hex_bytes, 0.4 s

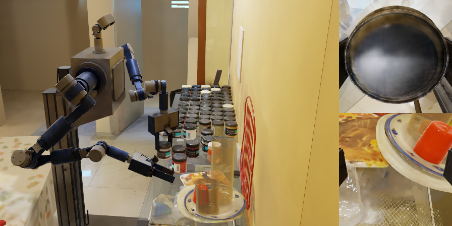R 5 755 1322, 92 38 -10, 1 -27 -96, 86. L -28 772 1648, 0 100 0, -77 0 -63, 70. Camera 836, 0 34 94, 100 0 0

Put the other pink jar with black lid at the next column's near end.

8008008008008008000007CC7AB78A8118008096DE
